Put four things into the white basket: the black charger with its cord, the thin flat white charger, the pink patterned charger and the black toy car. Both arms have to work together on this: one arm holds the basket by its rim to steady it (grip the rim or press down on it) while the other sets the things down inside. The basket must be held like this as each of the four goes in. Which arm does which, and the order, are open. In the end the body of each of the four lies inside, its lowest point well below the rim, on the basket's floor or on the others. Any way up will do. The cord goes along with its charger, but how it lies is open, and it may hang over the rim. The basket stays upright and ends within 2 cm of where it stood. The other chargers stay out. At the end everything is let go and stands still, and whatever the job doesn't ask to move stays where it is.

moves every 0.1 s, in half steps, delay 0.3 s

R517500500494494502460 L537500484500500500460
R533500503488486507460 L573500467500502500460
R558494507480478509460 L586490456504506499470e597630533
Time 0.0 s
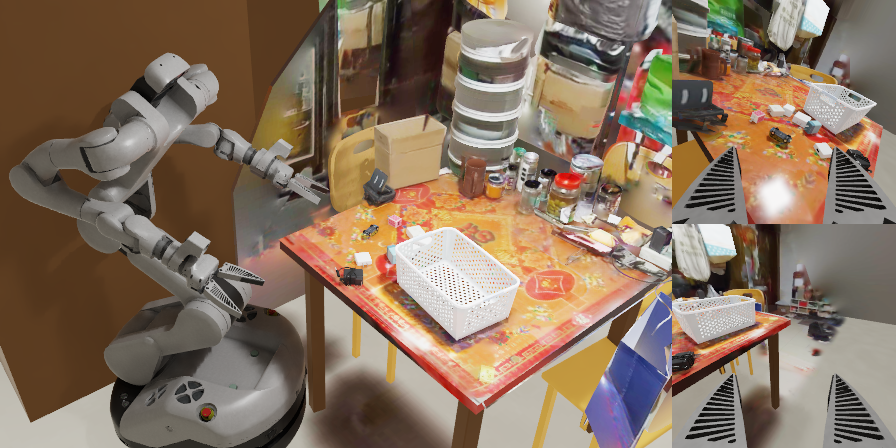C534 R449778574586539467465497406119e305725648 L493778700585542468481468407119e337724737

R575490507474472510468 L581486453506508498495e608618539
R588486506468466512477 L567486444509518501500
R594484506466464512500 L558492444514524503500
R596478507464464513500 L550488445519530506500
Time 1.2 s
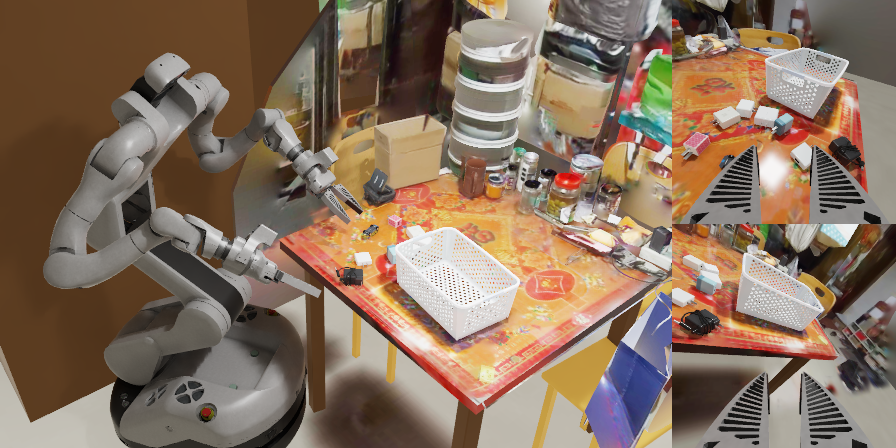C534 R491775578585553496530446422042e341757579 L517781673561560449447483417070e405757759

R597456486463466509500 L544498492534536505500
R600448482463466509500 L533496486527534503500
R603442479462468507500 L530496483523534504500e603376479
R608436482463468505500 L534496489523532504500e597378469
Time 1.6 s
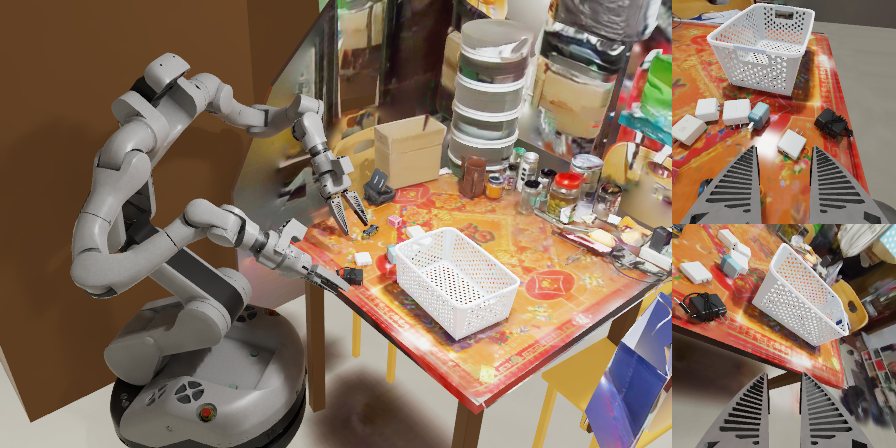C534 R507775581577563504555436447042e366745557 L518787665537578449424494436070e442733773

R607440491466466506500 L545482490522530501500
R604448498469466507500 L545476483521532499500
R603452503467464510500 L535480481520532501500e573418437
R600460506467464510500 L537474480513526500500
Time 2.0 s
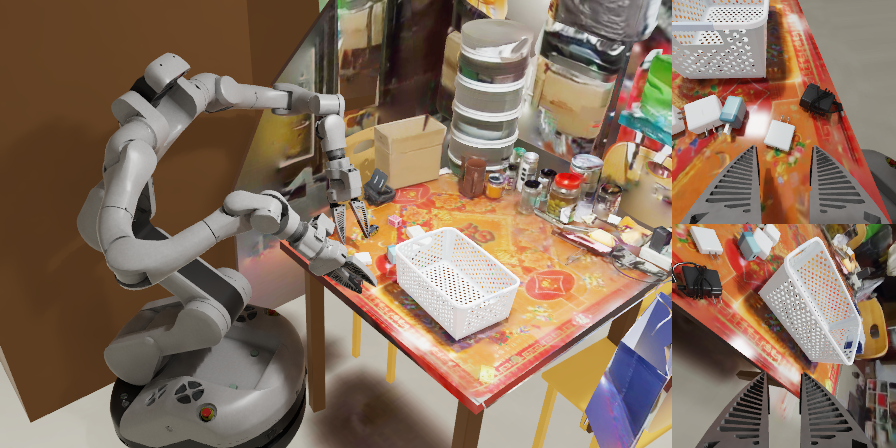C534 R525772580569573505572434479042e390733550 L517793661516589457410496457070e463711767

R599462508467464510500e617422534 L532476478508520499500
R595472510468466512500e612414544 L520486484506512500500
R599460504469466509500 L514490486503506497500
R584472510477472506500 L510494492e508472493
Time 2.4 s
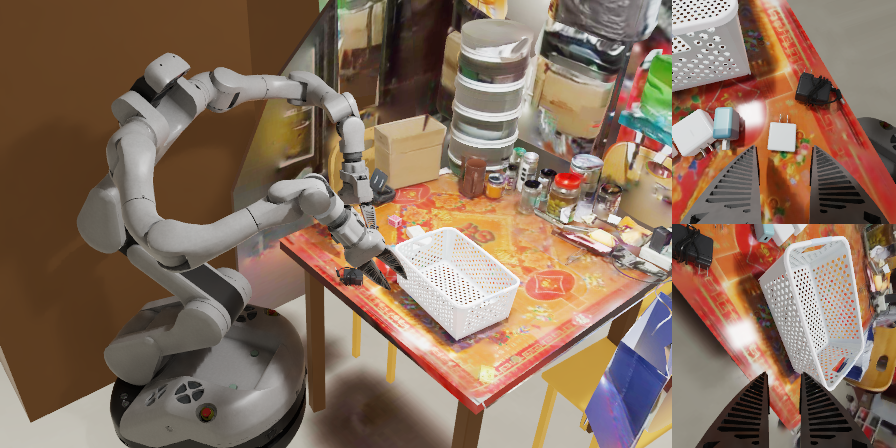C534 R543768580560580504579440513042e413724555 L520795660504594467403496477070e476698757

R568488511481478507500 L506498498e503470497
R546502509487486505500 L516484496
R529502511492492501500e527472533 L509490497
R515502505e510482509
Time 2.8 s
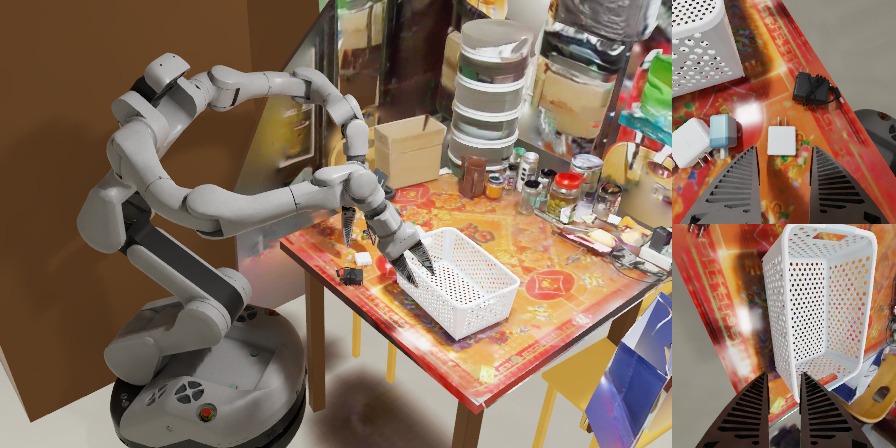C534 R558766580553585501578451538042e431711565 L520795658502595470402497482070e479695753

R510488503 Le500488500
R503492503 Le500488500
L506492500
hold
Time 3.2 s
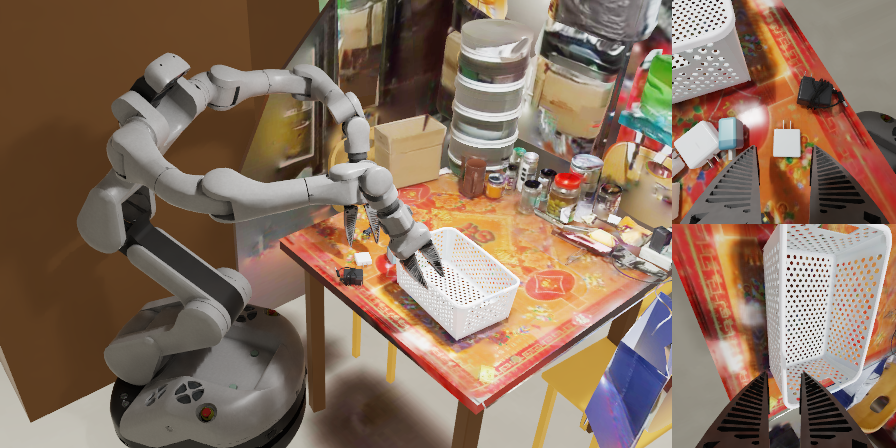C534 R565767581551586498577455546042e438706573 L522794658503595470402498481070e479692753

L498504501
L498504501
hold
hold
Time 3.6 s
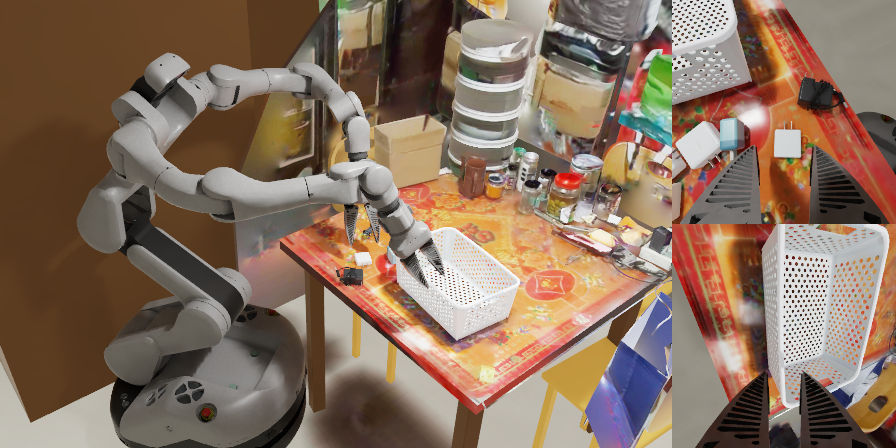C534 R565767581551586498577455546042e438706573 L523793658504595469402498481070e479691753

hold
hold
R502510499500498500500 L497508497501502502500
R502518499 L493518492
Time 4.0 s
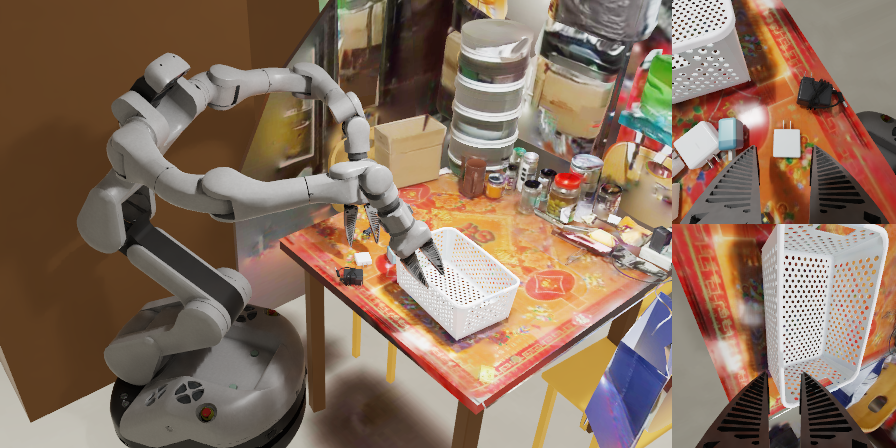C534 R565767582551586498576455546042e439706573 L522793658504595470402498481070e479691753

R506528500 L500526487
R511536500 L502536489
R513536502 L502540489e506502487
R511532502 L503538490e508498486
R509524501 L508514486
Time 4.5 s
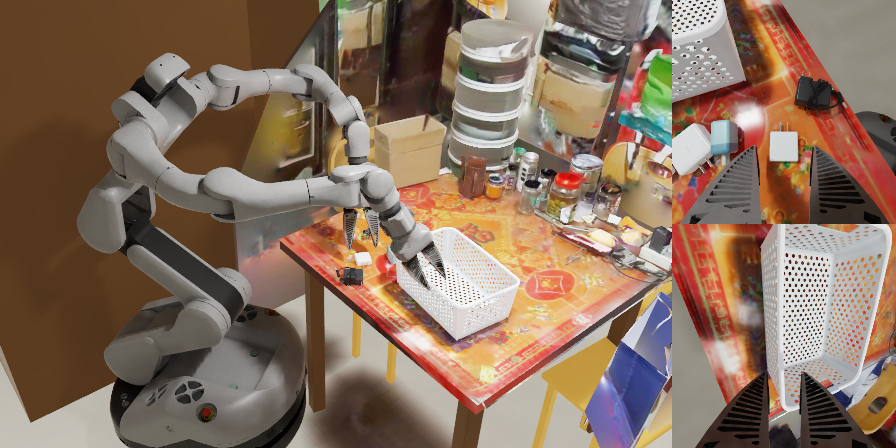C534 R566770581552586499576455547042e439706574 L521797656503595469402497482070e480692751

R504518501 L505508490
R501512502 L498506494
R498508501 L497504499
R497506499 L496504499
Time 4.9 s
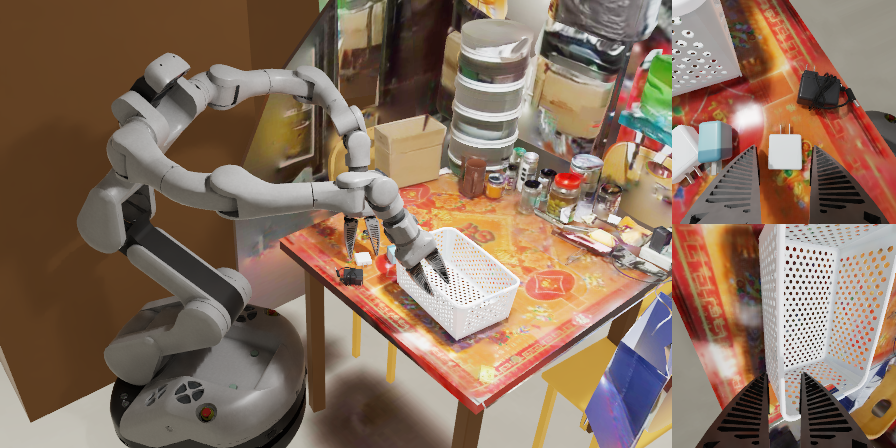C534 R569774582552586499576455546042e441707578 L522803655503595470402497482070e481693749

R499506498 L496504499
R499506498 L496504499
R497506499 L496504499
R497504499
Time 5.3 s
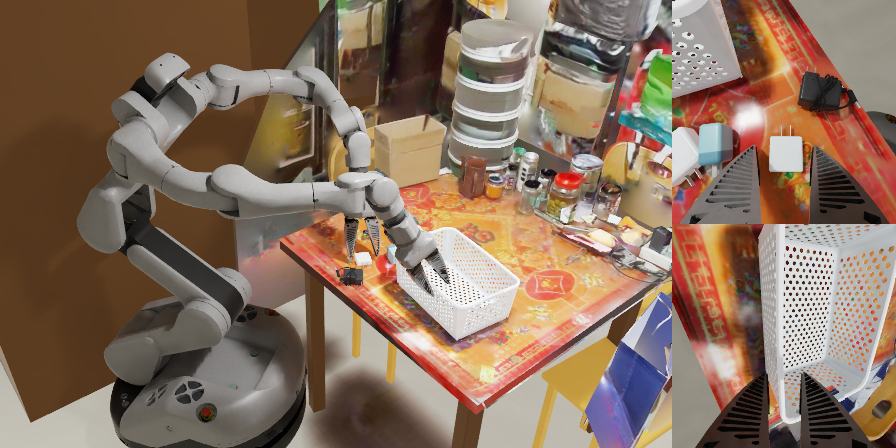C534 R569775582552586499576455547042e441708579 L523803654503595470402498482070e481693749

hold
hold
hold
hold
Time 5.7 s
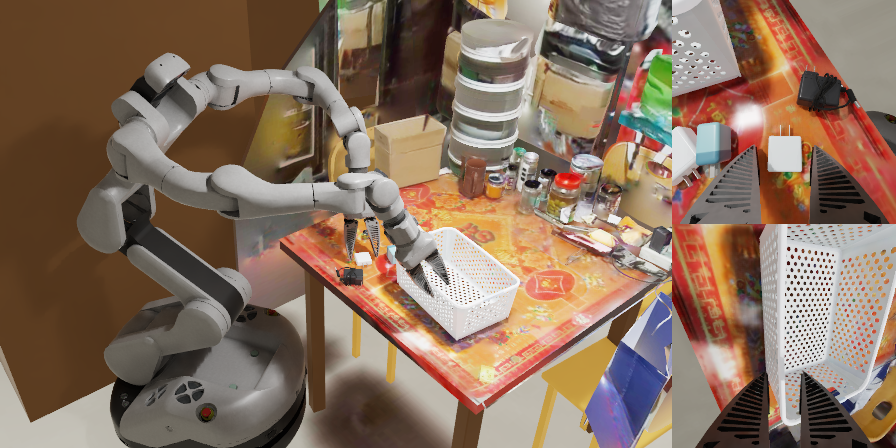C534 R569775582551586499576455547042e441708579 L522803654503595470402497482070e481693748

hold
R500500500500498500460 L500500500500502500460
R500500500500498500460 L500500500500502500460
R501500502500500500479 L504498501499500498460
R501498502500500500493 L506496500499500498460
R501498502500500500493 L504498501499500498460
R501498502500500500493 L500500500500500500460
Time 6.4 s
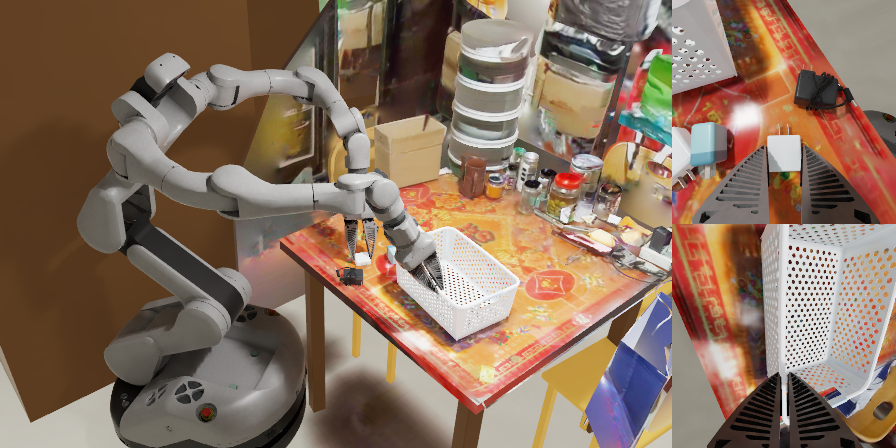C534 R569776582551586499576455547008e441708579 L521804654502595470402497482044e481693748

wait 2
L503476497497496499490
L506454493497492497490
L509428488496486499490
L513408483493482498490
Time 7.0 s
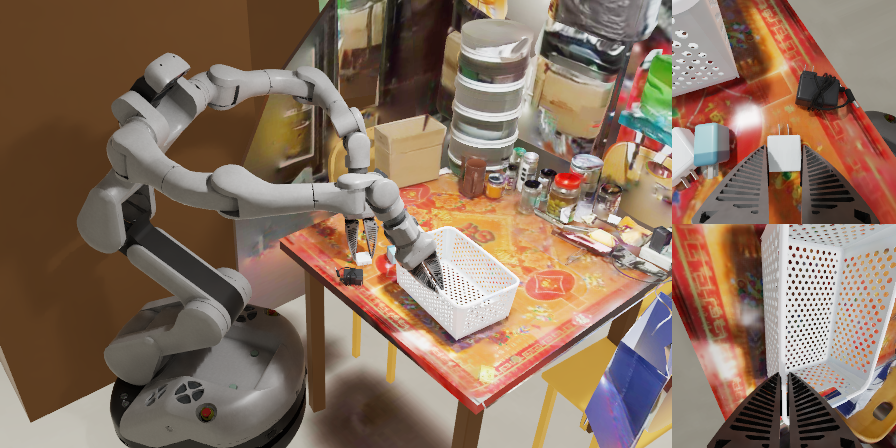C534 R569776582551586499576455547008e441708579 L522803654503595469402498482044e481693749

L526394473492480496490
L532396471493478498490e508456482
L549402459492478496490e515448467
L574394447491478493490
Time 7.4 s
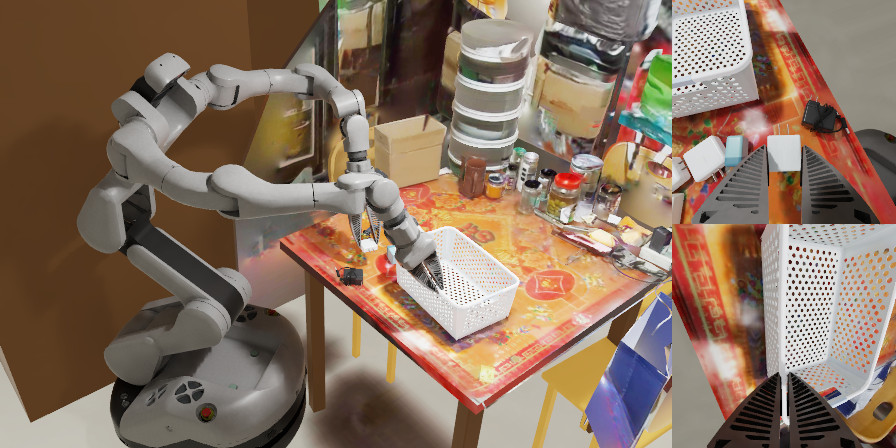C534 R569776582551586499576455547008e441708579 L526786650509593465404499472044e481690750

L582418434490478495490
L589440429492478495490
L593478421490478495490e520472422
L592506419490480497490e519482418
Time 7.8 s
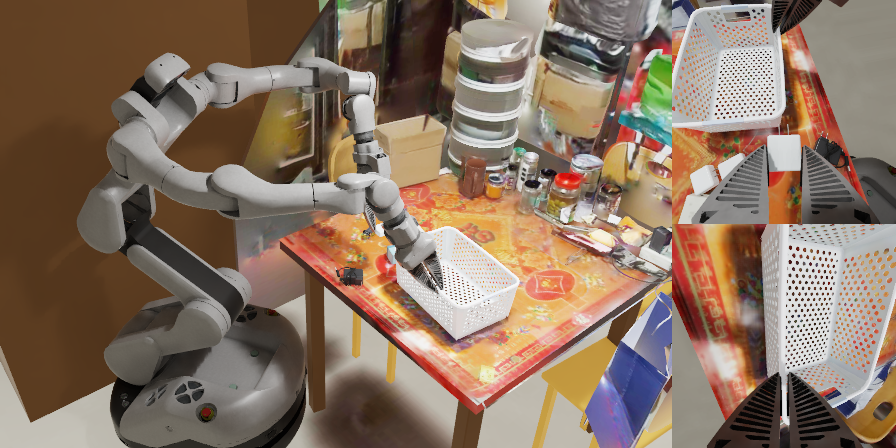C534 R569776582551586499576455547008e441708579 L537768642517591462410499457044e483682743

L591528424490480495490
L583556429490478495490
L562590443493482498490
L554604450495486498490
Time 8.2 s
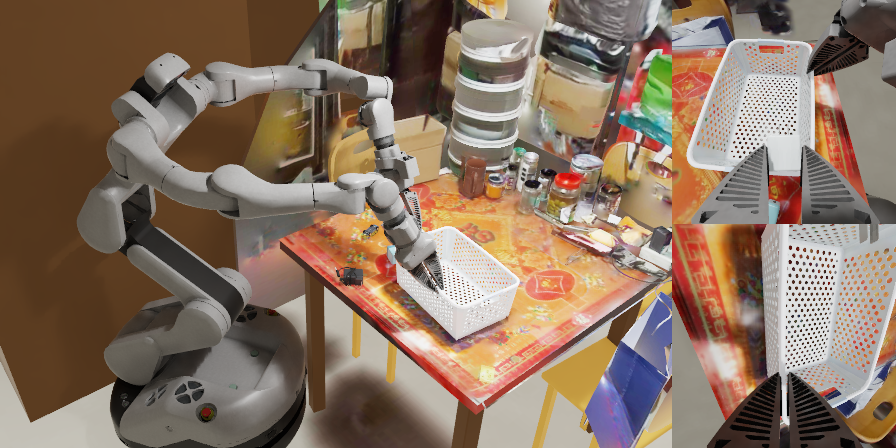C534 R569776582551586499576455547008e441708579 L556765628526588460418499443044e487679728

L536598459496494499490
L524590468
L516570479
L508554482
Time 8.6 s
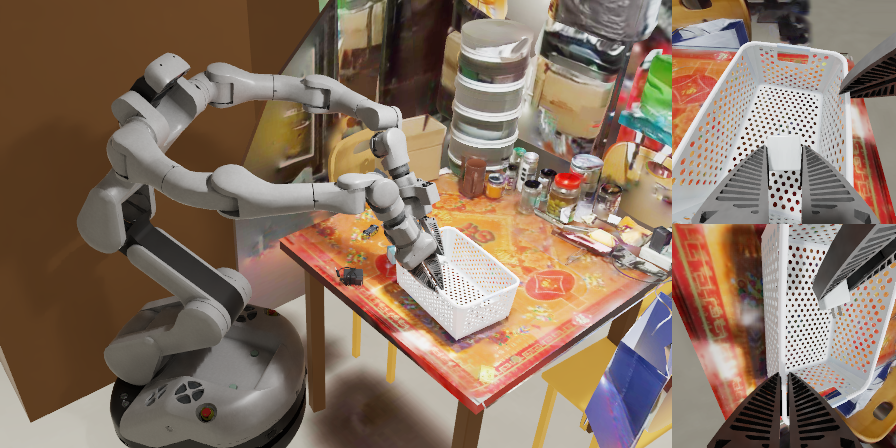C534 R569776582551586499576455547008e441708579 L570781617534585459425498434044e489686714

L506540487
L504532492
L502524495
L501518497
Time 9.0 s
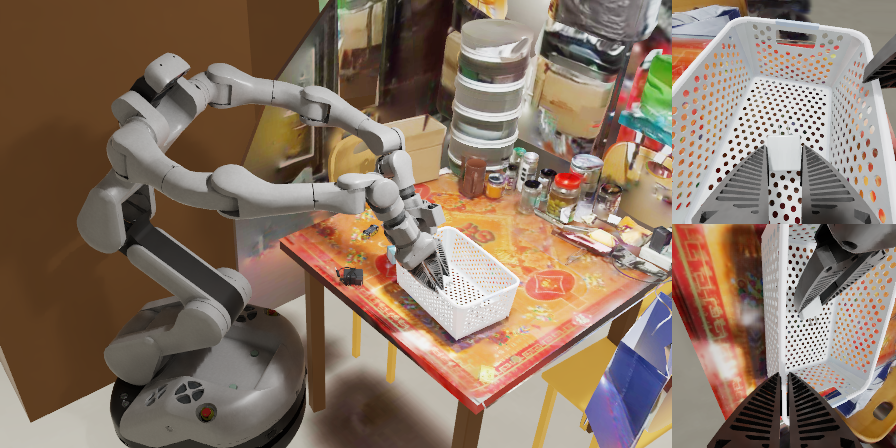C534 R569776582551586499576455547008e441708579 L574794613534585459425497434044e488691705

L500512500
L500506500
L498504501
L498504501
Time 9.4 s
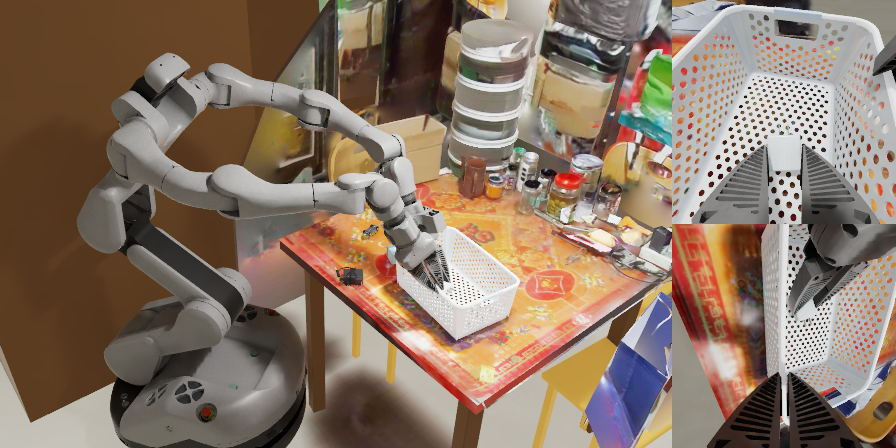C534 R569776582551586499576455547008e441708579 L575797612534585458425497434044e488693701

L499504503
L499504503
hold
hold
hold
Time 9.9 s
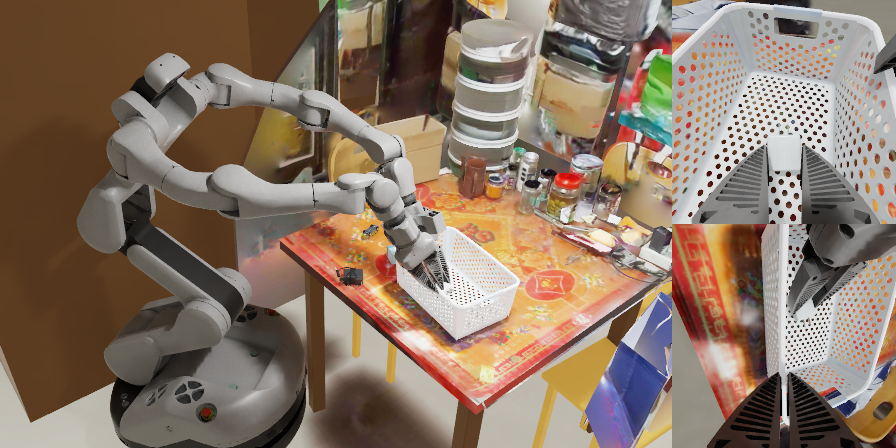C534 R569775582551586499576455547008e441708579 L575798612533585459425497434043e488693701

hold
L500500500500498500540
L500500500500498500540
L496486501503508501540
L496472508504518501518
L507448519509530495509
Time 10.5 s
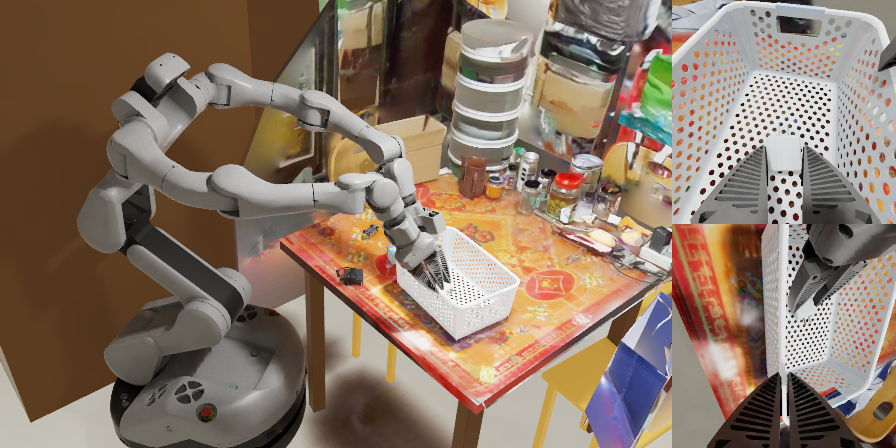C534 R569775582551586499576455547008e441708579 L575798612534585459425498433060e488693701

L506436523510536492500
L502422523510542492500
L499416520512546491500
L496414518512546491500
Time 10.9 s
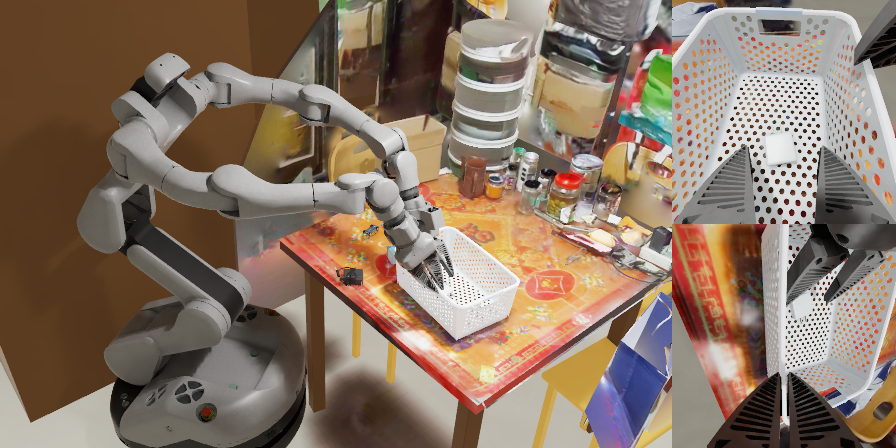C534 R569775582551586499576455547008e441708579 L573794614527587458415500447089e488688701

L491416516510546492500
L481420513509546490500e495458515
L475426513511546490500e495462517
L462438514512548491500
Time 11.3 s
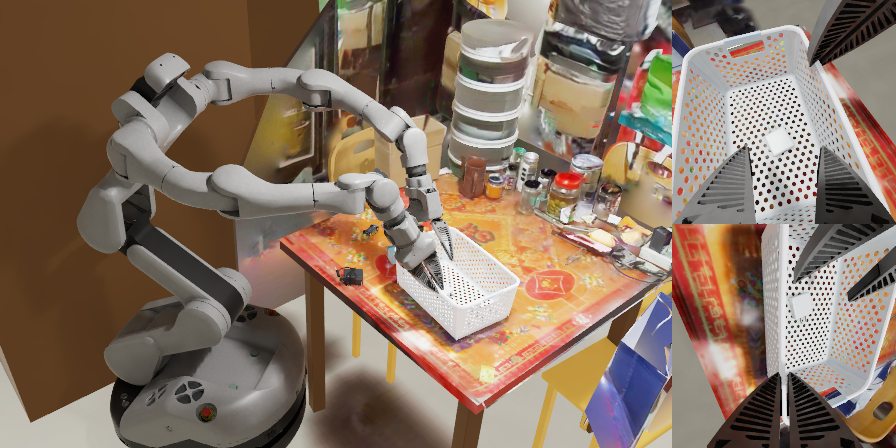C534 R569775582551586499576455547008e441708579 L569781619515590458403506478090e487677702

L455444512510548492500
L450452508510548492500
L445460507512548491500
L438474506512548493500
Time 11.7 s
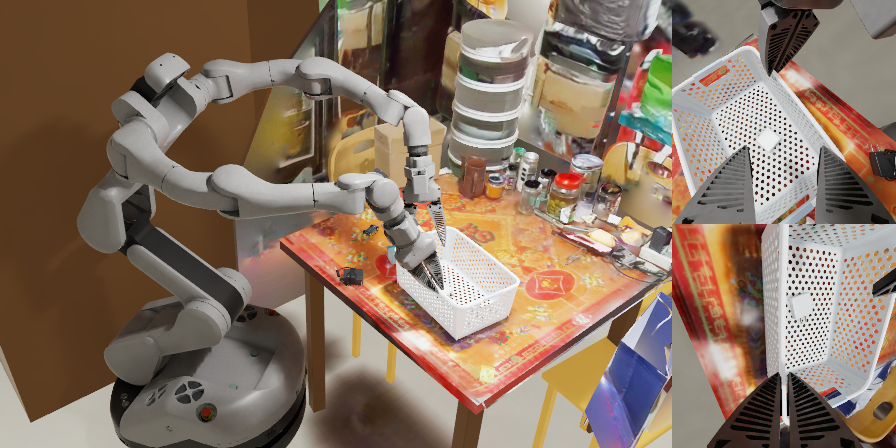C534 R569775582551586499576455547008e441708579 L562769622506592462401511513090e486670704

L435484503512548493500
L437500502512548491500
L437510502512548491500
L439524503512550493500
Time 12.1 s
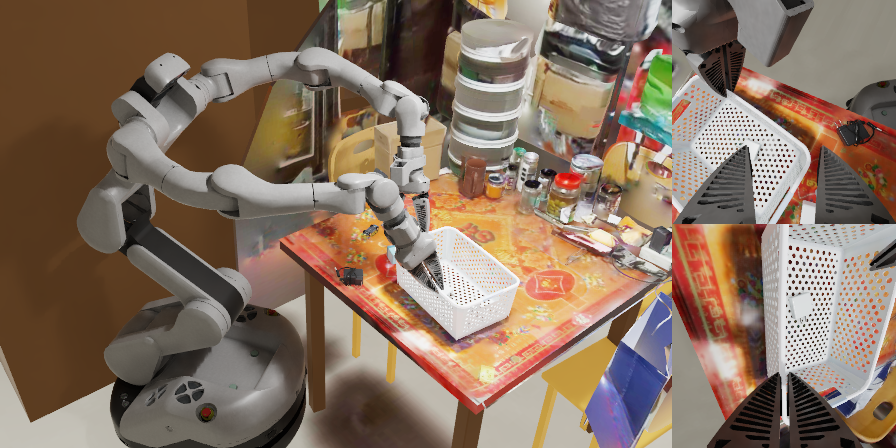C534 R569775582551586499576455547008e441708579 L549764624497595469412512547090e485665706

L443532502512550493500
L447542500511548494500e494498466
L448550502513548495500e491500458
L455542493511550494500
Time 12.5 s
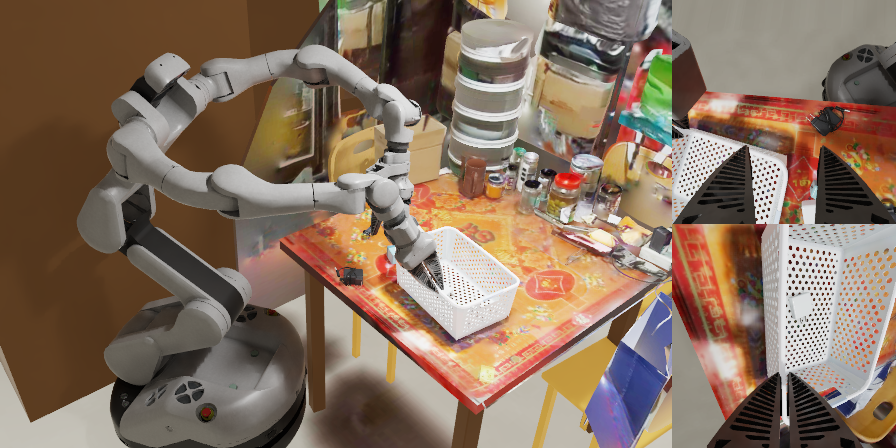C534 R569775582551586499576455547008e441708579 L536767624493598480434511575090e484664705

L463552499510550492500
L466564506511546494500
L470564505511546496500e488526443
L477558502509536497500e486522443
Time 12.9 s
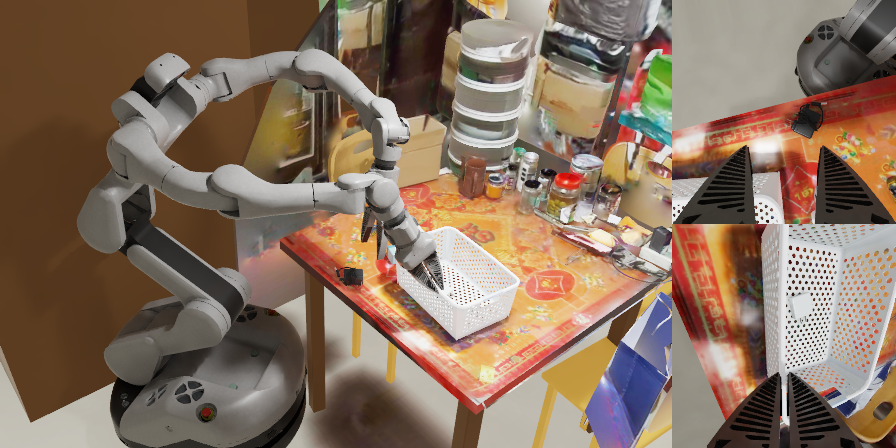C534 R569775582551586499576455547008e441708579 L526777625492599491464505593090e483666698

L480544492505528496500
L488532496503518497500
L496524499502510499500
L501510497
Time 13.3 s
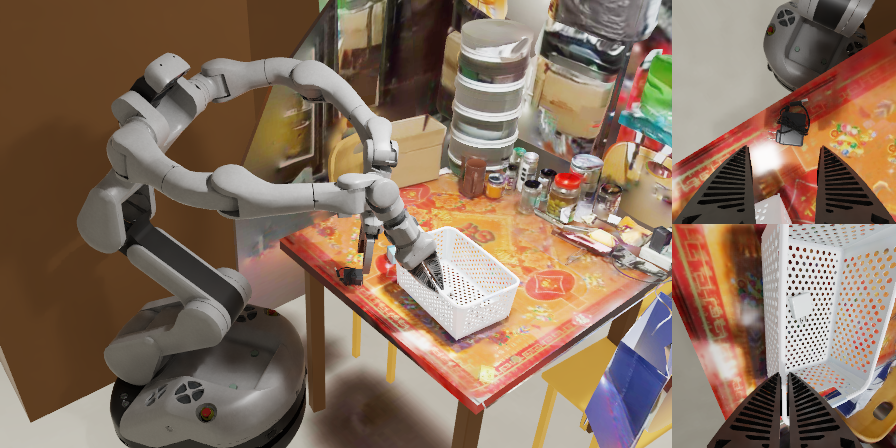C534 R569775582551586499576455547008e441708579 L520789627494600501492499600090e482671689

L501504497e493494488
Le492492490
L502492489
L503494490
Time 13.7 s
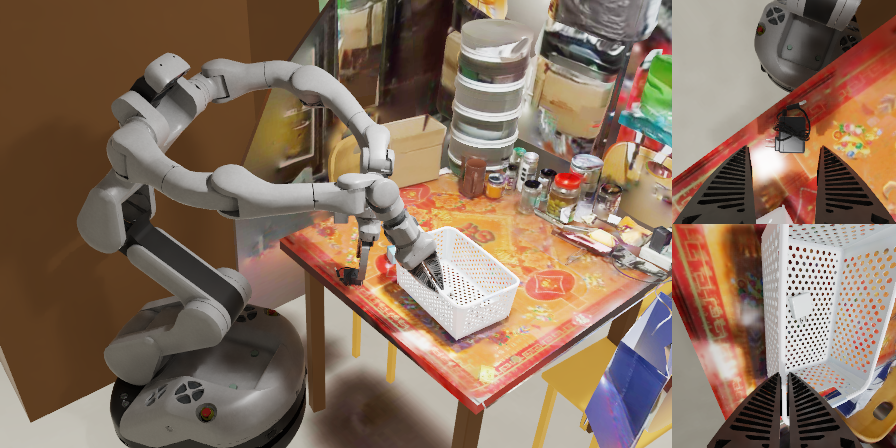C534 R569775582551586499576455547008e441708579 L519794628494600503498497600090e481673687

L502494493
L502496495
L501498496
hold
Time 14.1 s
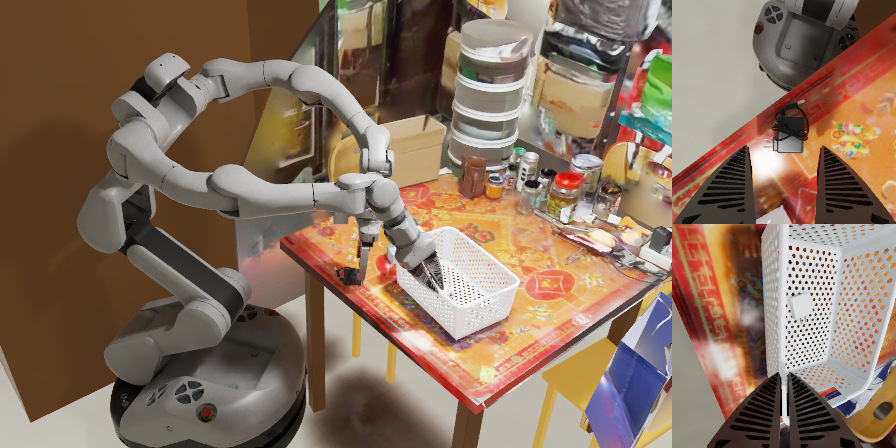C534 R569775582551586499576455547008e441708579 L519794628494600503499497600090e480673685

hold
hold
hold
L501508502
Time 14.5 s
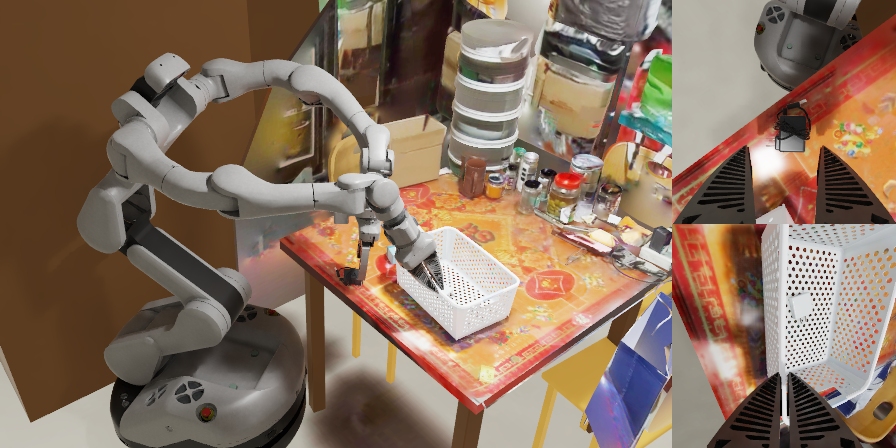C534 R569775582551586499576455547008e441708579 L519793627494600503499497600090e480673685

L499518503
L499530503
L498540505
L498540505e494514483
L499538504e494512483
L499520496
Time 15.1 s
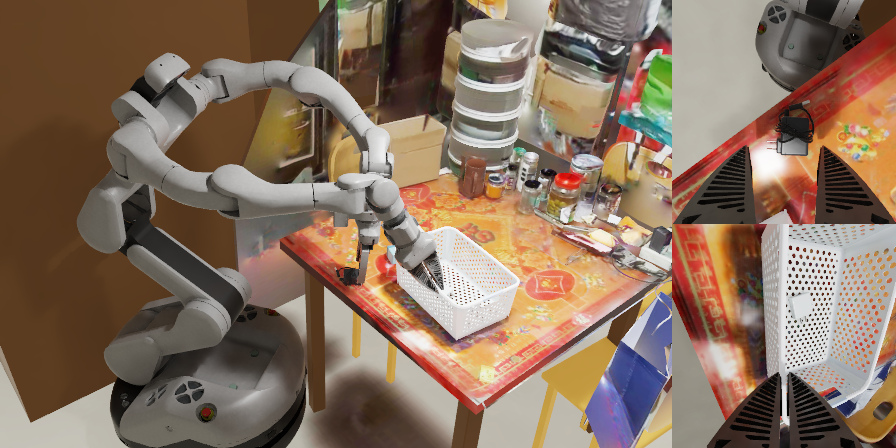C534 R569775582551586499576455547008e441708579 L519796626494600502499498600090e480674685

L496516499
L497512503
L499508504
L499506504
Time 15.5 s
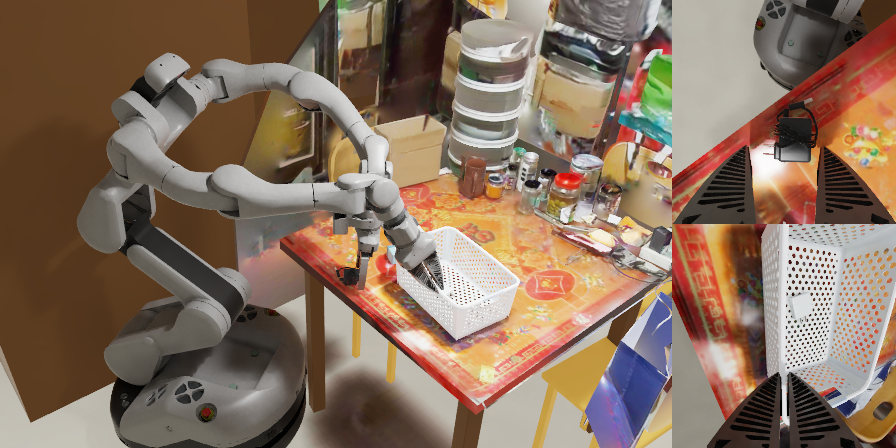C534 R569775582551586499576455547008e441708579 L519802627494600502498498600090e480677682

L501504504
L501504504
L502504506
L502504506
L501502504
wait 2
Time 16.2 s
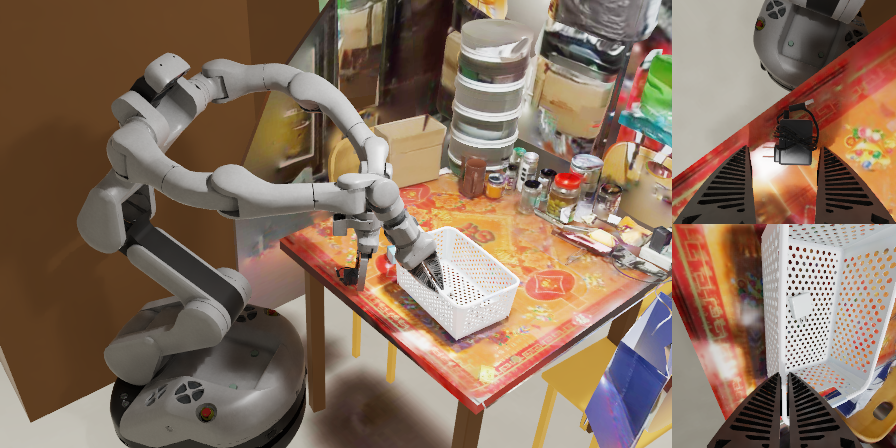C534 R569775582551586499576455547008e441708579 L518803627494600502498498600090e480677682

L501500502500500500460
L500500500500498500460
L498500501500500500460
L498500501500500500460
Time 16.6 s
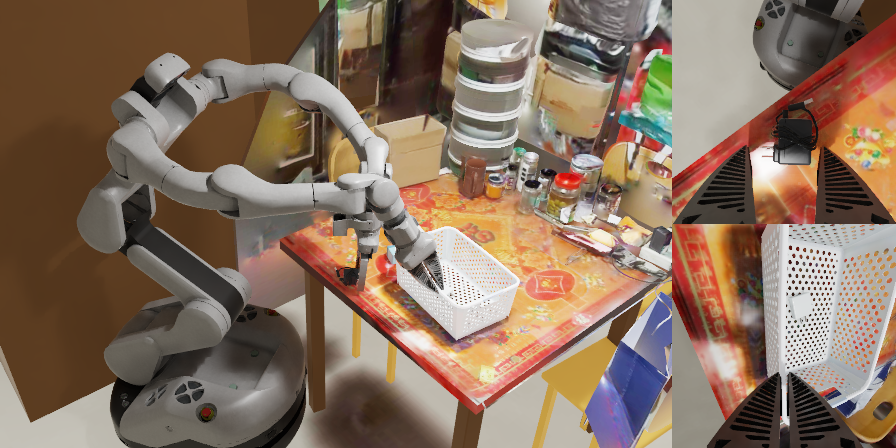C534 R569775582551586499576455547008e441708579 L518803627494600502499498600081e480677682

L500500500500500500460
L500500500500500500460
hold
L501480496496490499490
